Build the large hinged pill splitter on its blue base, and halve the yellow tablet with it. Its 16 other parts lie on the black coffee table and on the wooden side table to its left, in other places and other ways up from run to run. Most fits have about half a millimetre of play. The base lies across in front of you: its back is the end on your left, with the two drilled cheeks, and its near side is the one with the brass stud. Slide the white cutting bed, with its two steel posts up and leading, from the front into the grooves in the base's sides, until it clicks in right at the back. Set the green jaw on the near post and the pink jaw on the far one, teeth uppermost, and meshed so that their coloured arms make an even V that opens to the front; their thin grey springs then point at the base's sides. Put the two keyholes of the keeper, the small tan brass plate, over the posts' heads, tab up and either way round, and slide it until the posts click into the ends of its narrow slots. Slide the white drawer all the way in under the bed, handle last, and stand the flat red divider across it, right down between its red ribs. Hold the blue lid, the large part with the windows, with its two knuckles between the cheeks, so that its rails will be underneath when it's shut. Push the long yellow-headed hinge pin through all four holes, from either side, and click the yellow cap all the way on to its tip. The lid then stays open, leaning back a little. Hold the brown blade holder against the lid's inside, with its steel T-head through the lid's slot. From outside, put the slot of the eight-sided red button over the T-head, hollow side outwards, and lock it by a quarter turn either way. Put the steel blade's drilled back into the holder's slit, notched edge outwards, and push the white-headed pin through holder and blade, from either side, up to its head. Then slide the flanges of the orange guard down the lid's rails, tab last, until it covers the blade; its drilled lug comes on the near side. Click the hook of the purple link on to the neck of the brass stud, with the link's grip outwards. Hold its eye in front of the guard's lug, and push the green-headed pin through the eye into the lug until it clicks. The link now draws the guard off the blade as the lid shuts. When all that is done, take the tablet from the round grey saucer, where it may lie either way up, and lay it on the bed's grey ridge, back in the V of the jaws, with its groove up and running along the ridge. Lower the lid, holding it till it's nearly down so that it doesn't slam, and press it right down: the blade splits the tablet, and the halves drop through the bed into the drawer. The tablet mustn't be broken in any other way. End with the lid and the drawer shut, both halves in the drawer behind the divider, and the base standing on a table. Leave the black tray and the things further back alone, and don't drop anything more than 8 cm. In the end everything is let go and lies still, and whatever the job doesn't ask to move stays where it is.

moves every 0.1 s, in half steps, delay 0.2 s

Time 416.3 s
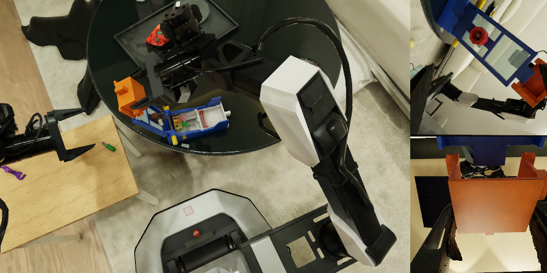C570 R460618317409533474527500404060 L430647309581538544504421561100

R498514499
R496516498
R495518498
R496514500499500497490
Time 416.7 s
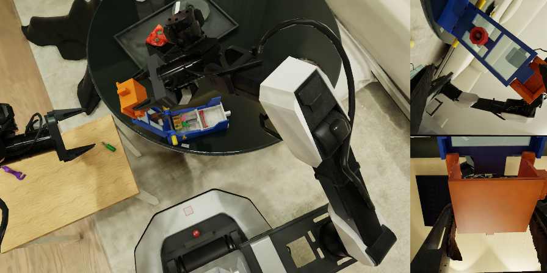C570 R460620318409532475527500404060 L430647309581538544504421561100

R499514502
R502514505
R504516506
R505518504
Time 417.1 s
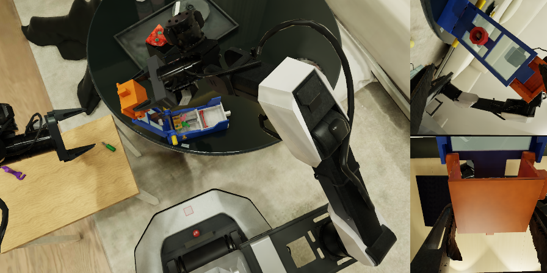C570 R460621318409532475527500404060 L430647309581538544504421561100

R505518502
R505516502
R505516502
R505516502
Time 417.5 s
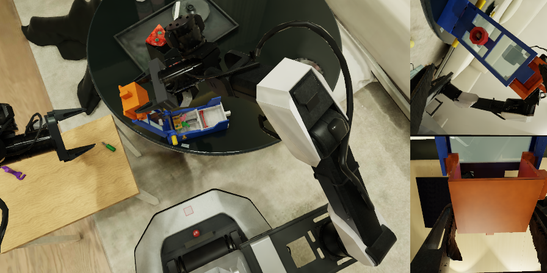C570 R461624318409533475527500404060 L430647309581538544504421561100

R505520502
R505516504
R503508503
R501506503
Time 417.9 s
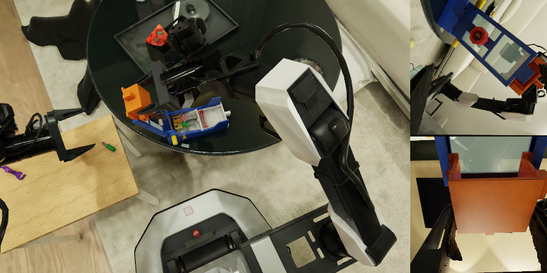C570 R461626318409533475527500404060 L430647309581538544504421561100

R501504503
R501506503
R501504503
R501504503
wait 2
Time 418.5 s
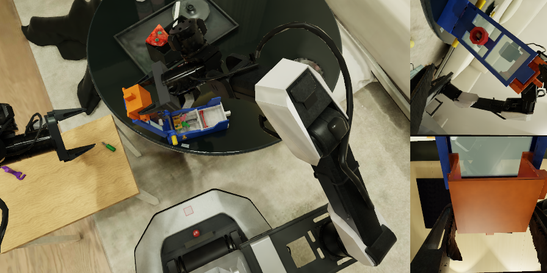C570 R462627318409533475527500404060 L430647309581538544504421561100

hold
R502506501
R504512502
R505516502
R505516502
R506516501
R506514501
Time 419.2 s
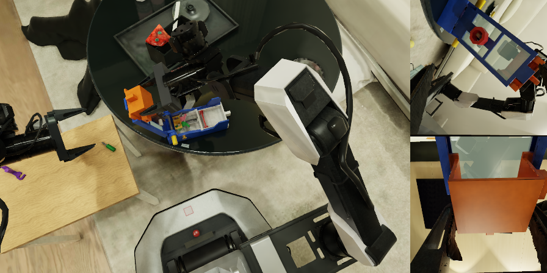C570 R462629318409533475527500404060 L430647309581538544504421561100

R506514501
R506514501
R505516502
R505516502
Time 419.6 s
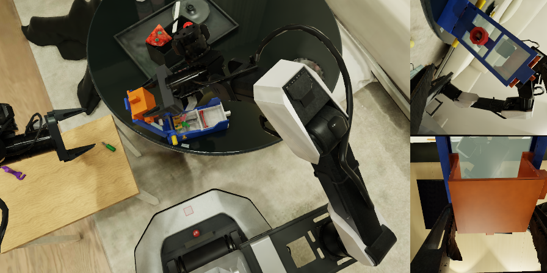C570 R463631319409533475527500404060 L430647309581538544504421561100

R504518500
R504516500
R506516501
R506516501
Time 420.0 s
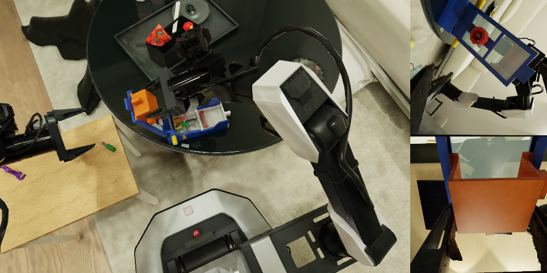C570 R464633319409533475527500404060 L430647309581538544504421561100

R504514502
R504516500
R504516500
R506516501
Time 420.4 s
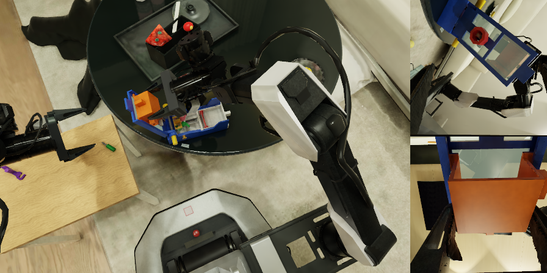C570 R465636319409533475527500404060 L430647309581538544504421561100

R504516500
R506516501
R504516500
R502510501
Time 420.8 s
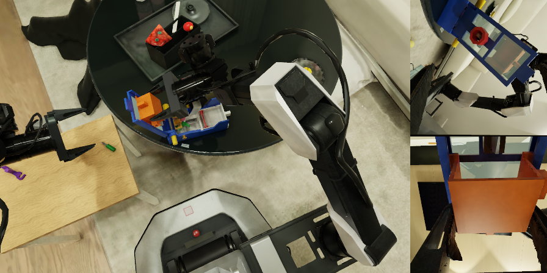C570 R466639319409533475527500404060 L430647309581538544504421561100

R502504501
hold
hold
hold
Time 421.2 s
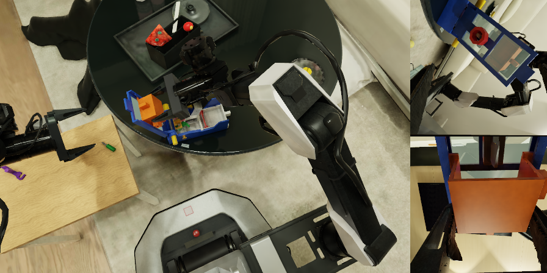C570 R466640319409533475527500404060 L430647309581538544504421561100

R502506501
R504512502
R504516502
R505518502
R505516502
R504514502
R504514502
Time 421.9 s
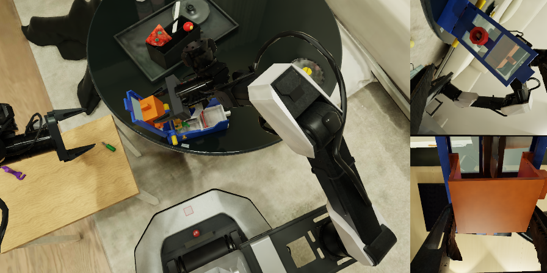C570 R467642320409533474527500404060 L430647309581538544504421561100

R505516502
R504516502
R504516502
R504516502
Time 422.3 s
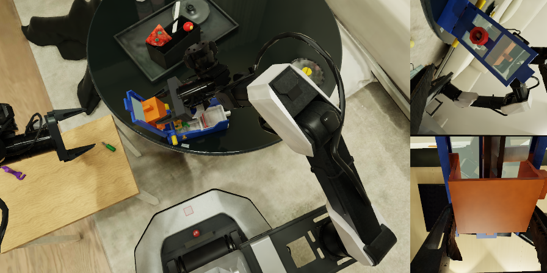C570 R468645320409533474527500404060 L430647309581538544504421561100

R504516500
R504516500
R504518500
R504516500
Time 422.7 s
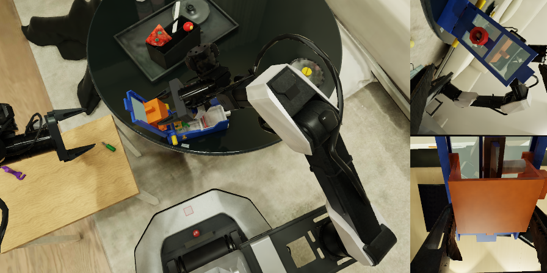C570 R469647320409533474527500404060 L430647309581538544504421561100

R504516500
R504518500
R502514501
R502516501501500498490
